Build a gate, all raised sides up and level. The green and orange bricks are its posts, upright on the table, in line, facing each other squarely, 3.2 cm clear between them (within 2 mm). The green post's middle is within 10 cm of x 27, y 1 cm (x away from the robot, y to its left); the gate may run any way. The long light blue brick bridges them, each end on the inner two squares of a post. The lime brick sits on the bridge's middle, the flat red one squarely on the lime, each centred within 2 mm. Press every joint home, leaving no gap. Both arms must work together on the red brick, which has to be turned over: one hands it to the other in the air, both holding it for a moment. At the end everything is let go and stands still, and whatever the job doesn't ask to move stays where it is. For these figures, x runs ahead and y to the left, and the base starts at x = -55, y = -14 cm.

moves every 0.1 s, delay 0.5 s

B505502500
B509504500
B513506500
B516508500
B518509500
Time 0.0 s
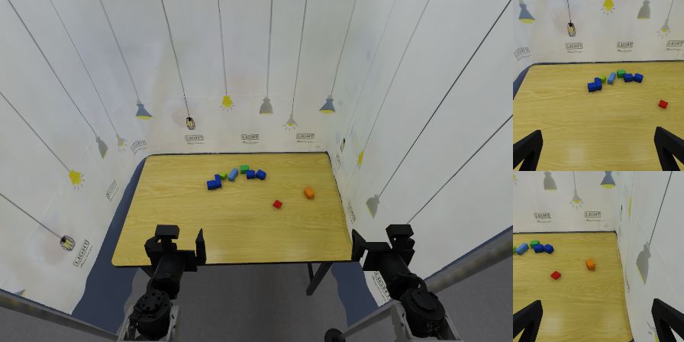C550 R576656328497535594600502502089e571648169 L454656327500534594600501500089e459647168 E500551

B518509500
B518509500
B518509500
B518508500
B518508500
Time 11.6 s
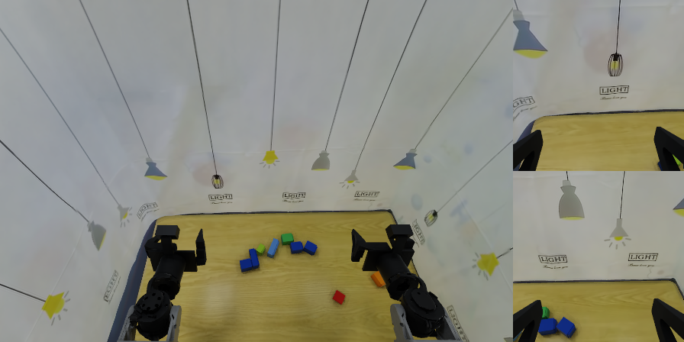C550 R574654329497535594600502502089e570646170 L452654328500534594600501500089e457645169 E500551

Re500505501 Le500505501
Re500505500 Le500505500
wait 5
R499510499498499500500 L504508499499501500500
R499519498496499500500 L509515498497503501500
R499531496494498499500 L515525496495505501500
R498538494492497499500 L517530495494506501500
R499527495494497499500 L510522496495503501500
R499527495495498499500 L511522496495504501500
R498532495494497499500 L515525496495505501500
R497541493491497499500 L518532495494506501500
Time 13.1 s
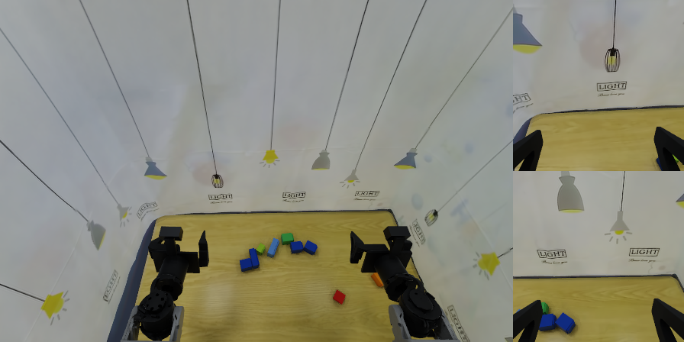C550 R573659329497538592600502503089e570645170 L455658328503536593600501496089e456645169 E500551

R500527496494498499500 L511522497496504501500
R500525496495498499500 L511521497496504501500
R498531496494497499500 L515525497495505501500
R498540494492496499500 L519531496493506501500
R500528496494498499500 L512522497495504501500
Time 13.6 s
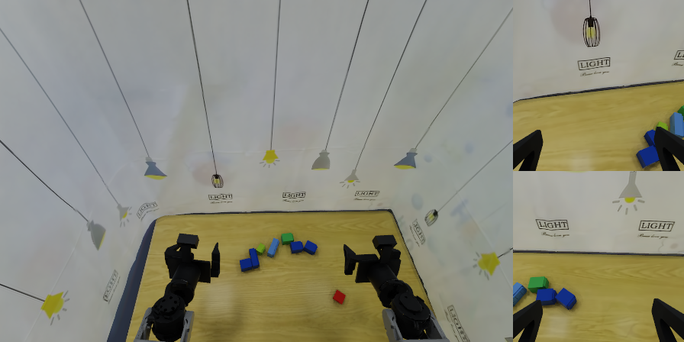C550 R572676326493549587600501507089e573645170 L463671325510545589599502488089e454645168 E500551

R501525497495498499500 L511521498496504501500
R498530497494497499500 L515526497495505501500
R498536496492497499500 L517530496494506502500
R500527497494498499500 L512522497496504501500
R501511500 L508517499497503501500
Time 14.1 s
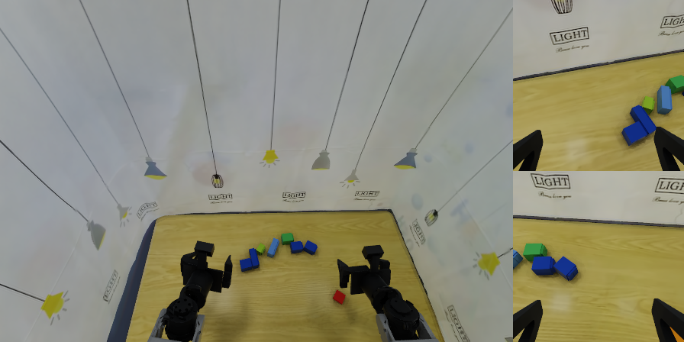C550 R572691322490558581599501512089e576645171 L470683323516553583598501480089e452645170 E500551

R500502501 L508516499497503501500
L509515499497504501500
L507513499497503501500
L504511499497502501500
L504509499
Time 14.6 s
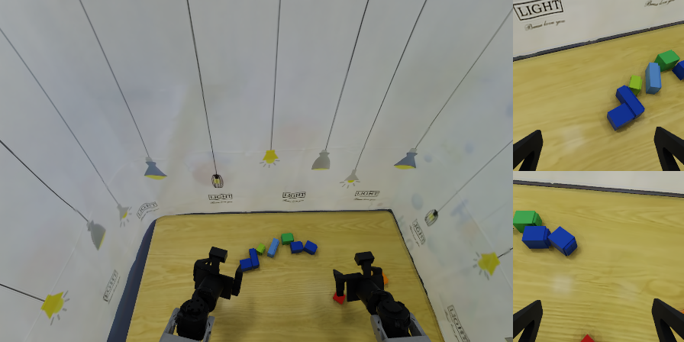C550 R571703321488565575599501515089e578646173 L476693322521559578596501473089e450646172 E500551

L505508499499502500500
L504508499
L504508500499502500500
L503508500498501501500
L502505500
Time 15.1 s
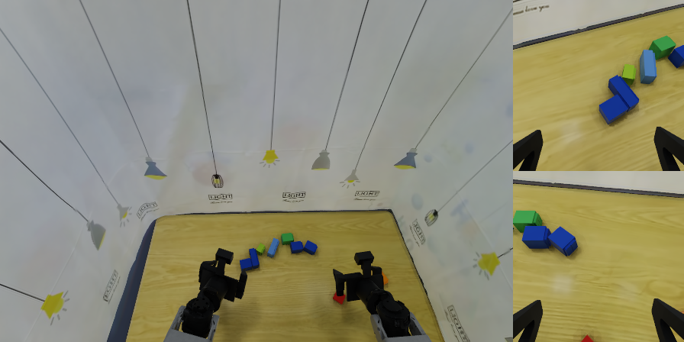C550 R571702321488565575599501515089e578646173 L480699321524563574595501469089e450647175 E500551

L501502500
hold
hold
hold
hold
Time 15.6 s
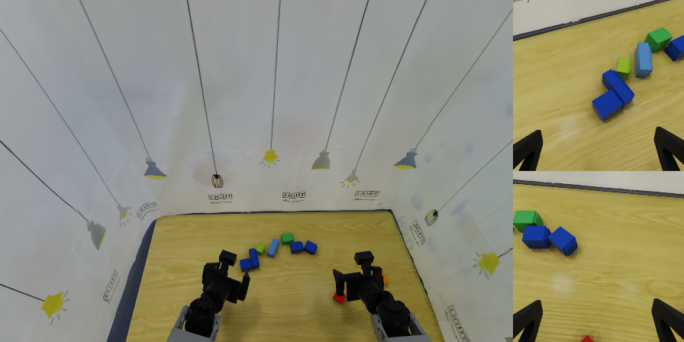C550 R571702321488565575599501515089e578646173 L482702320525564572594500467089e449648176 E500551

R500502500
R500502500
hold
R500502500
R500502500
R500502500
hold
L507503506500507498500
L514505512499513497500
L515505519499517498500
L513504523499518499500
L515504523499519500500
L516504523499519501500
L516504524499519502500
L515505525499518504500
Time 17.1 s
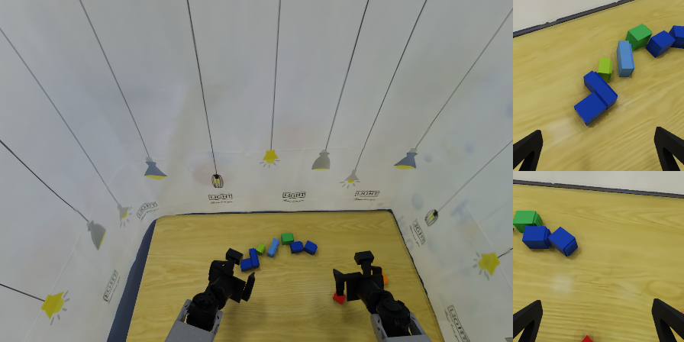C550 R571702321488565575599501515089e578646173 L488704323538565566588496453089e443649184 E500551

L514504526499518506500
L514503524499517506500
L507501519500510504500
L508502520500510505500
L513505516498513506500
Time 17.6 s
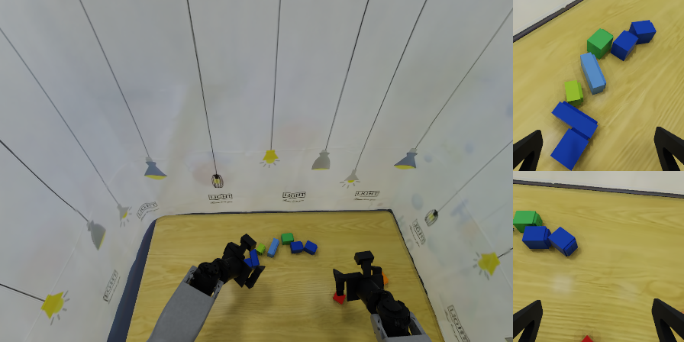C550 R571702321488565575599501515089e578646173 L499707332557568546566494426089e432650205 E500551

L512507511498511506500
L510499522500509507500
L513502521498511509500
L512503515498509507500
L512500522499508508500
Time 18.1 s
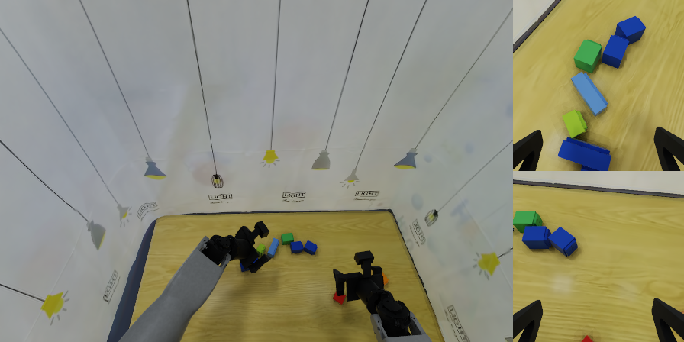C550 R571702321488565575599501515089e578646173 L507710338560575528546496411089e429649226 E500551

L518503522498511511500
L525506521497513515500
L526499527499511515500
L519495524500506510500e523489537
L516498520499504508500
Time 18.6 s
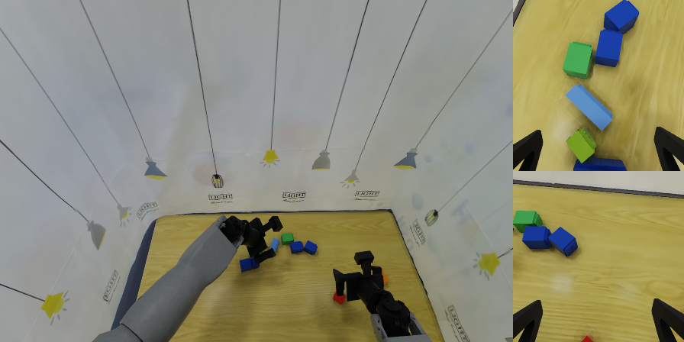C550 R571702321488565575599501515089e578646173 L511710347553583517532500405089e432645245 E500551

L513504513498504509500
L511508509498503509500
L510503510499502506500
L510501505500502503500
L507502503
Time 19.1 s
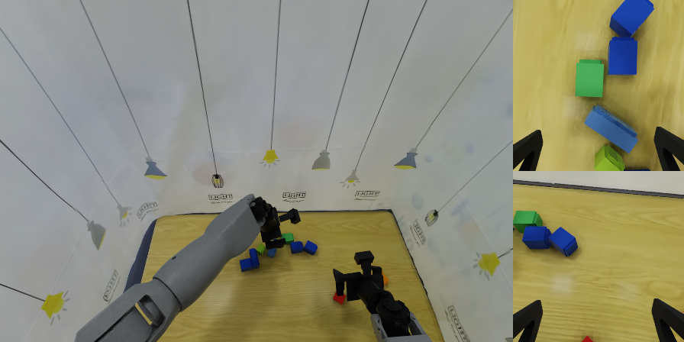C550 R571702321488565575599501515089e578646173 L521711356536593507517501401089e441639263 E500551

L503507500
L501509499
L501510498
L504509498
L504509497
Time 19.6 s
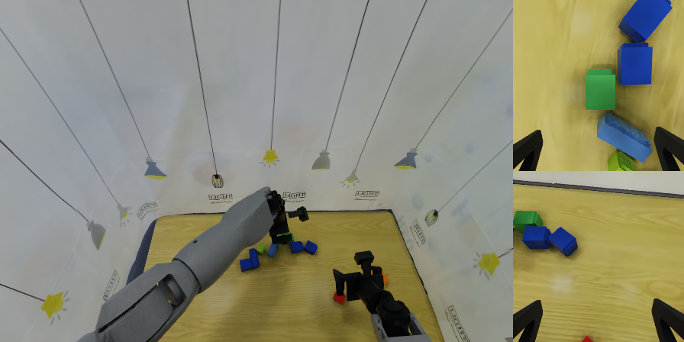C550 R571702321488565575599501515089e578646173 L524714359526596504513501401089e448636270 E500551

L504506497
L502504498e506504497
L502503499
L504503496
L503503496
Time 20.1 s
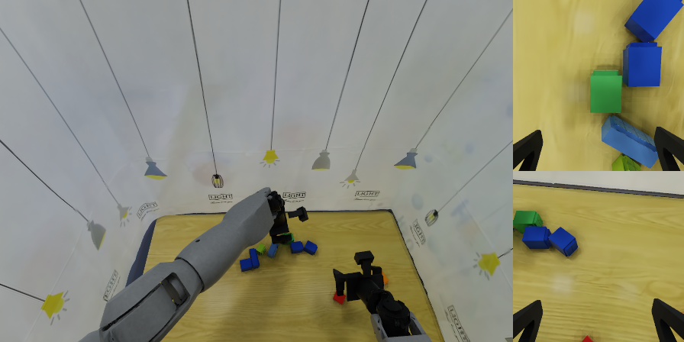C550 R571702321488565575599501515089e578646173 L523717359526597505513501401089e449636271 E500551

L502503497
L501502498
L502502499
L501502499
hold
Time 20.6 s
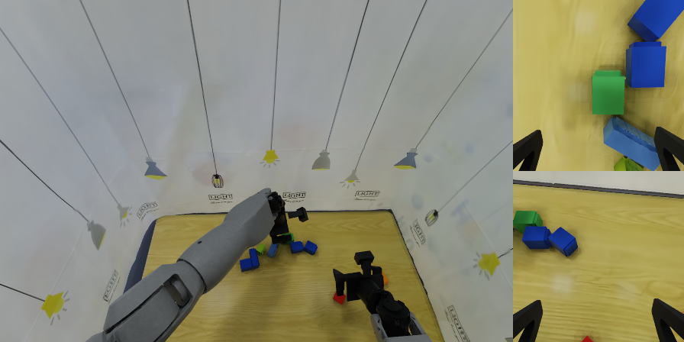C550 R571702321488565575599501515089e578646173 L523718359525597505513502401089e450637270 E500551

hold
hold
hold
hold
L504511499499500501466
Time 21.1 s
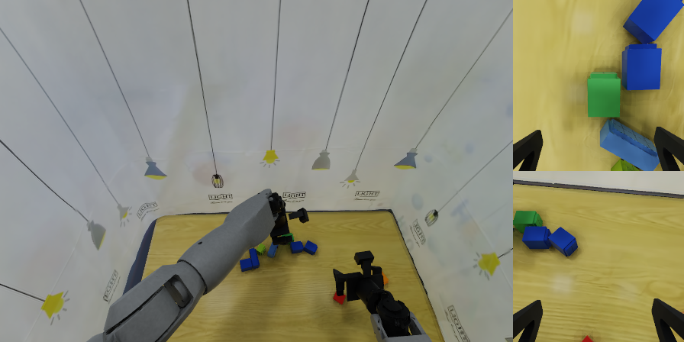C550 R571702321488565575599501515089e578646173 L524718359526597505513501401089e451637270 E500551

L507520498499500501466
L510519497500500501481
L509515498
L505513500
L502513501
L501511501
L502509501
